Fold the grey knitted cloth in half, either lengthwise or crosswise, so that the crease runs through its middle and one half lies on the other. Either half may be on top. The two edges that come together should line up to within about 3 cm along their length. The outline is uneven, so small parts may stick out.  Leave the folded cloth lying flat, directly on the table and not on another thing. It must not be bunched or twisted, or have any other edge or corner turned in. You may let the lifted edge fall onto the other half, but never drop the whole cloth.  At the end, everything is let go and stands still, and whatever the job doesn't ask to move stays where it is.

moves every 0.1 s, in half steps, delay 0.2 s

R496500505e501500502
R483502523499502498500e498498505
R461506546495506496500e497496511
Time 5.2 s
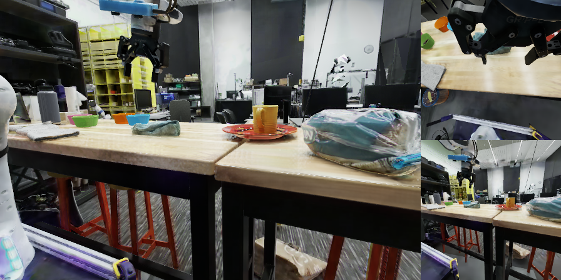C512 R449492407479598506408478533089e382424315

R435512577493510492500e494494519
R407520605494514489500e493492524
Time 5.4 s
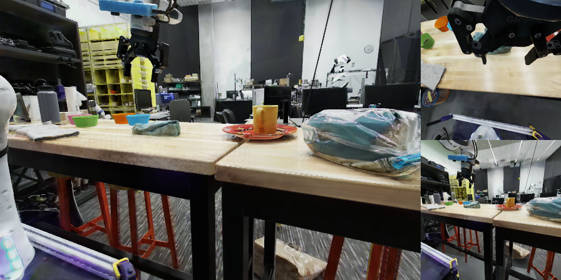C512 R448492408479598505408479533089e382424315

R383528620493518488500e490492528
R360538624495522487500e487492530
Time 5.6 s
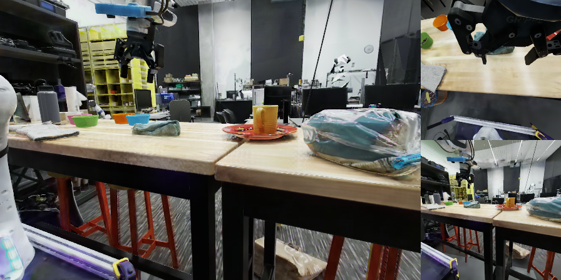C512 R444493413481598503408481535089e382423316

R341548618495524487500e485492531
R326558608495526487500e480494529
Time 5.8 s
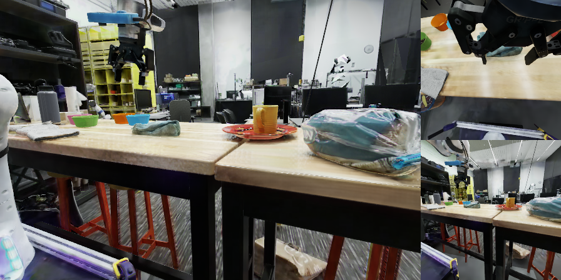C512 R434495422485599502409485539089e381422318

R316566593498526488500e479494528
R311570575499528489500e477496524
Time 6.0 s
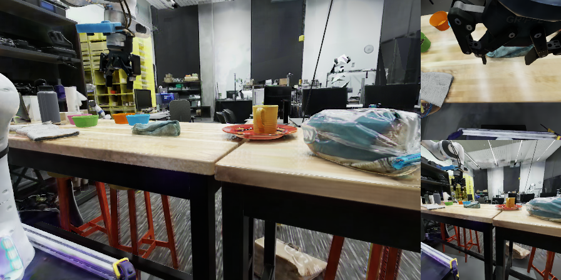C512 R422498431489599500411490544089e380422321

R314574556500528488500e477498520
R321576536501528490500e476500515
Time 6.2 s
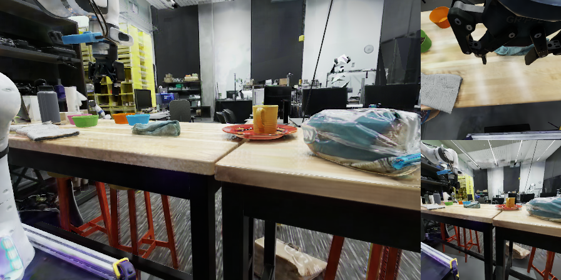C512 R407503438492600499413494549089e378421323

R333574520502526492500e477500512
R353568507502524495500e480502509
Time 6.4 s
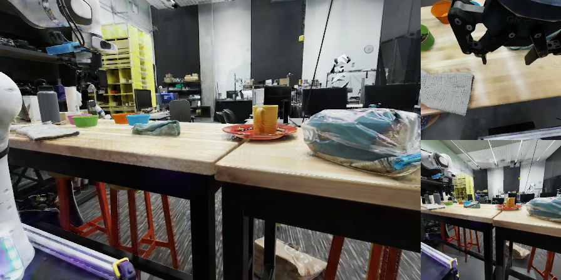C512 R393509442496600499416497554089e376421325

R377560501503522496500e483502507
R405548497504518498500e487502505
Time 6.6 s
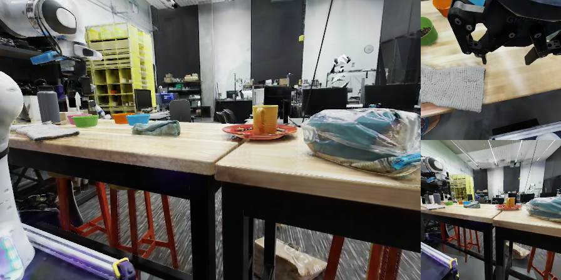C512 R380514443498600498419500559089e375421326

R437532498504514498500e492500502
R466518500503510501500e496500502
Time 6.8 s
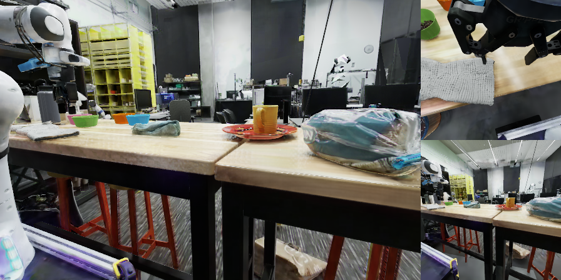C512 R370519442500600498422501562089e373421326

R484508504504506503500
R491504505504504503500
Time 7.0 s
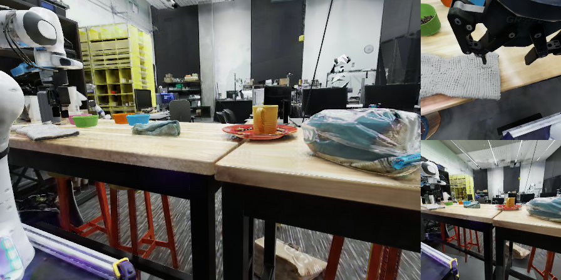C512 R366521442501600498423502564089e373421327

R492504507504504503500
R491504505
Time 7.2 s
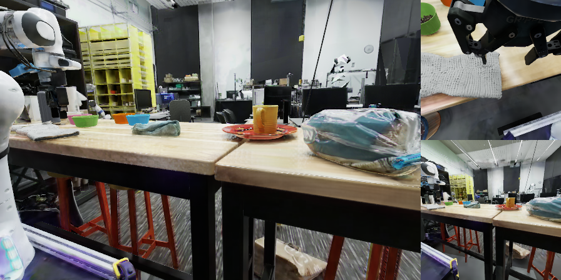C512 R365522442502600498424502565089e373421327

R491504505
R491504505
R491502505
R491502505
R492502502
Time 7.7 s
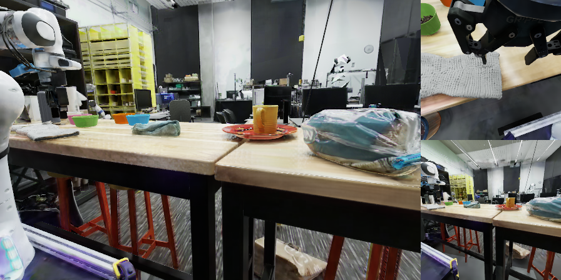C512 R365522442501600499424502565089e373421327

R494502501
R494502501
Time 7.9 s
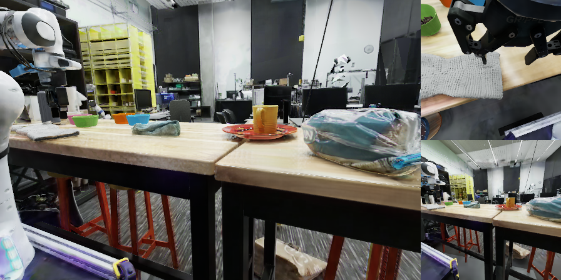C512 R365522442501600499424501565089e373421327

R494502501
R494502501
R494502501
R494502501
R496502500
hold
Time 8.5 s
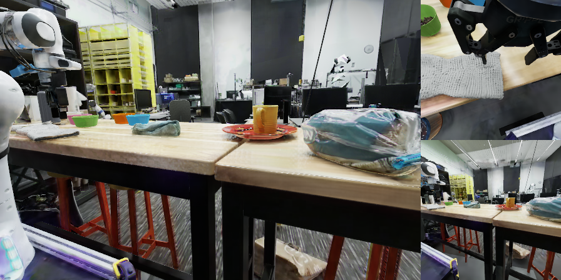C512 R365522442501600500425501566089e373421327

hold
hold
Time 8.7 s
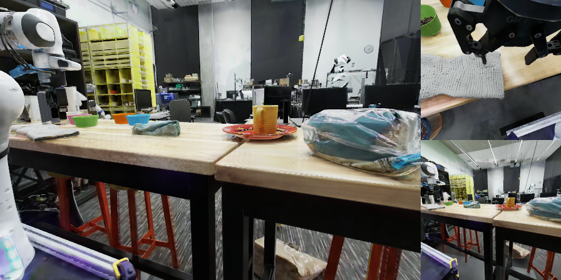C512 R365522442500600500425500566089e373421327

hold
R497518499500502500478
R495538496500504500478
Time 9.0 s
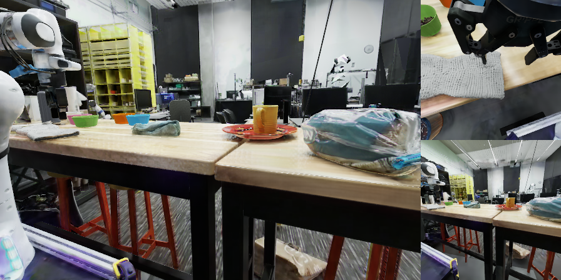C512 R364522442500600500425500566089e373421327

R495554496500504500467
R497562495498504501477
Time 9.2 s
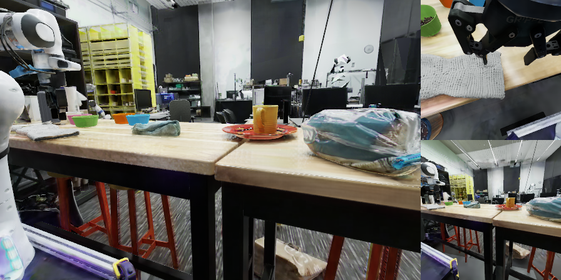C512 R364523442500600500425500566081e373421327

R499554498498502501482
R500542500498502501491
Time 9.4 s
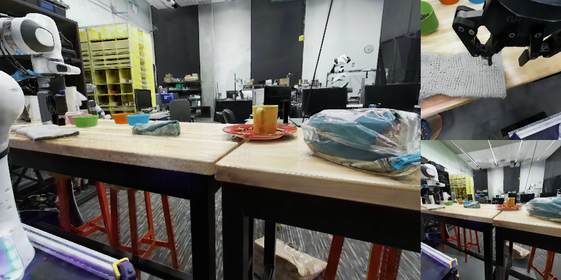C512 R364527442500600501426500567062e373421328

R499524503498500501460
R499512503498500501460
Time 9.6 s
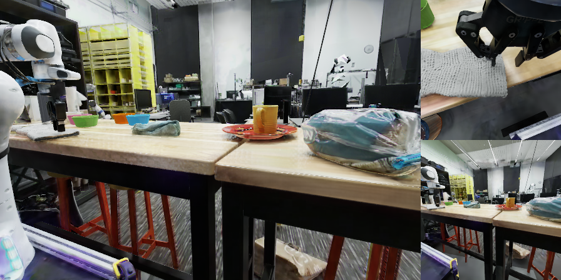C512 R364531441500600500426500568050e373421329

R500508500498500501460
R501508497497500499464
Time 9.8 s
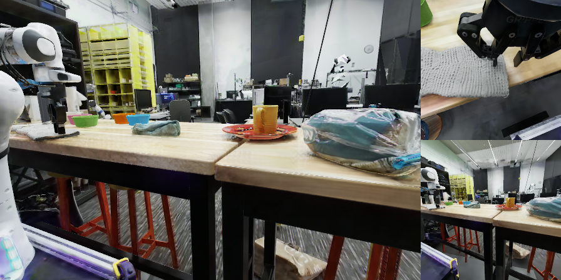C512 R364533442500600501427500568041e373421330

R503508496497500499473
R503508496497500499483
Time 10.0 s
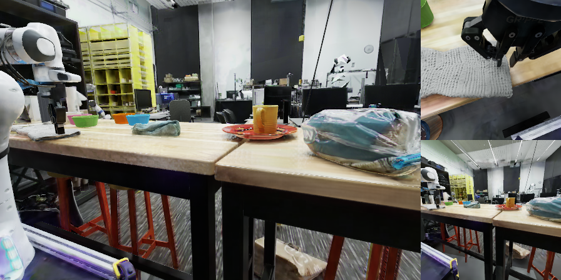C512 R363532442500600501427499568022e373421330

R503508496497500499491
R501508497497498499491
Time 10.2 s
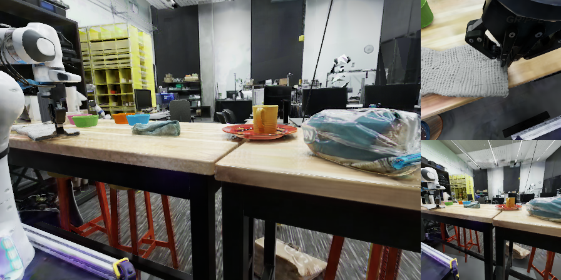C512 R363533442500600501427499568009e373421330

R502506499497498499491
R502506499
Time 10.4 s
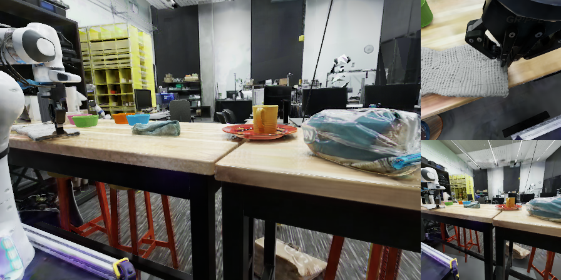C512 R363533442500600501427499568009e373421330

R502506499
R502506499
R502506499
R505482497500498496491
R507460496501498493491
R514424492501496486491
R522390486500496479491
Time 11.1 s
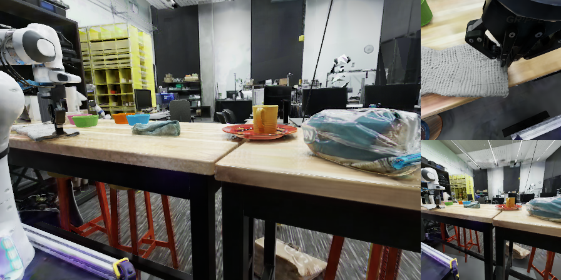C512 R363533442500600501427500568009e373421330

R531364478497496474491
R540352474494498472491
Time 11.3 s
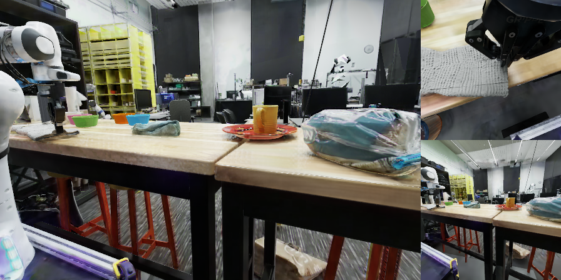C512 R363530442502600501426501567009e373421329

R547360470492498473491
R552372470490500473491
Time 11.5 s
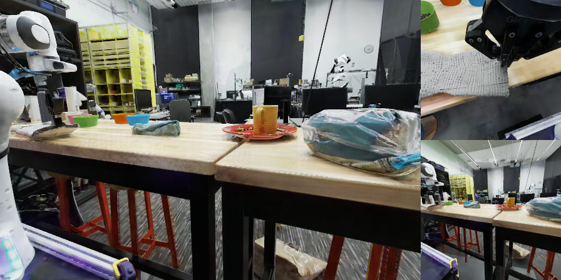C512 R364522441507600500425505565009e371422325

R549396473490502478491
R545416478490502482491
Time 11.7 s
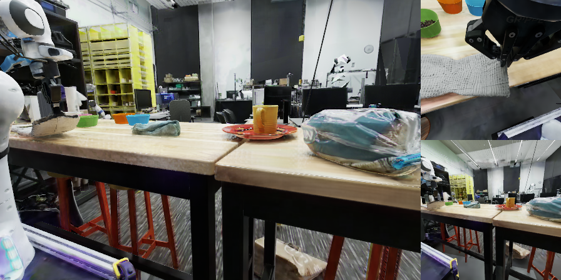C512 R366513439513599498424511564009e370423322

R535440485493502488491
R528458489495502491491
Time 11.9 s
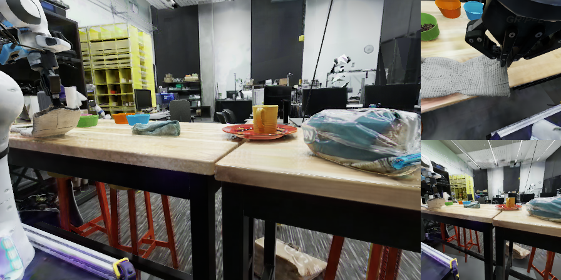C512 R368507437518598497425516564009e369424320

R524468489496502493491
R522472490496502493491
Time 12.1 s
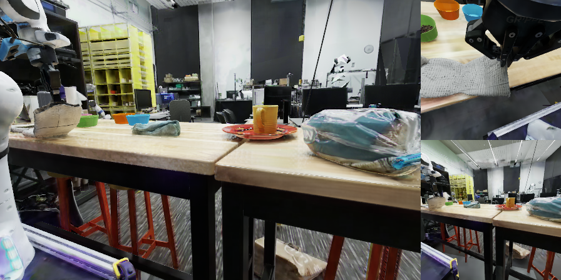C512 R369504437520598496425518564009e369424320

R520472491497502495491
R520472491497502495491
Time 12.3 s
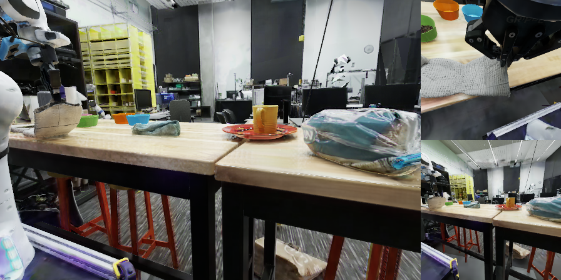C512 R370504437520598495425518564009e369424320

R520472491497502495491
R520472491497502495491
R519472494
R519472494
R516476496
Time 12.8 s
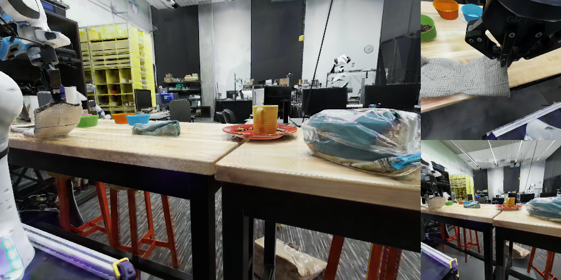C512 R370504436520598495425519564009e369424320

R513480495
R512482493
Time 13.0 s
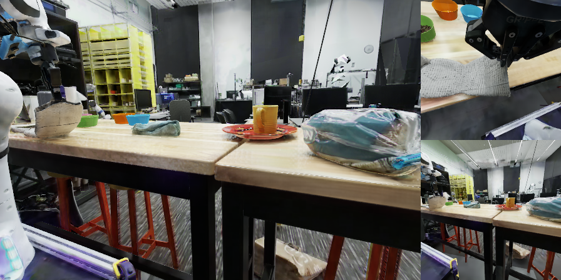C512 R371503436521598494426520564009e369424320

R511484494
R507488496
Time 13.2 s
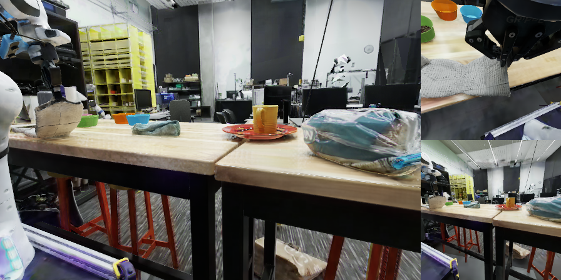C512 R371502436522597494426520564009e369424320

R505492497
R505494497
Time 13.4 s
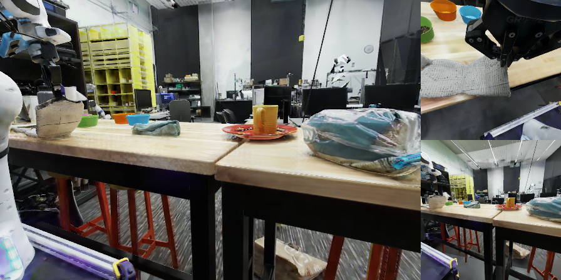C512 R372501436522597494426521564009e369424320

R505494497
R505494497
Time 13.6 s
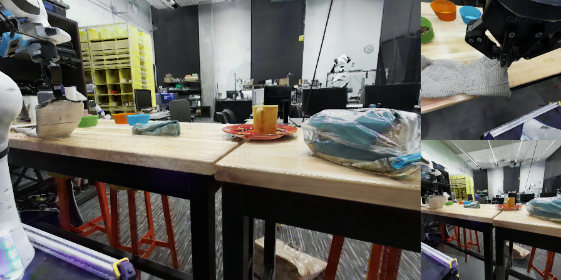C512 R372501436522597494426521564009e369424320

R505496497
R504496498
hold
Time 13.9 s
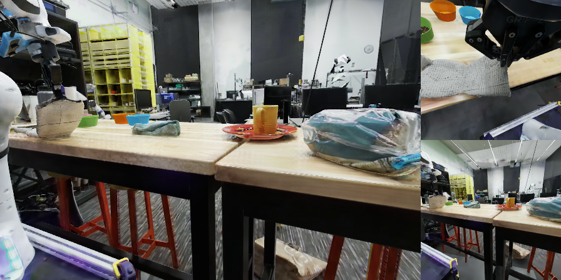C512 R372501436522597494426521564009e369424320

hold
hold
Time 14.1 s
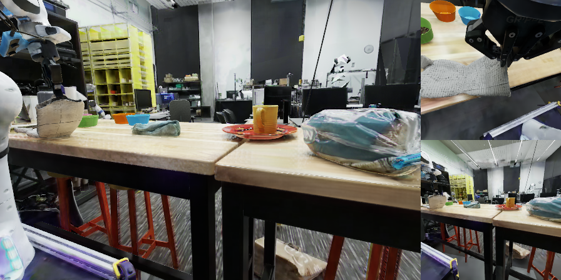C512 R372501436522597494427521565009e369424320

hold
R489494508493498492491
R477486517488496482491
R457482530480494472491
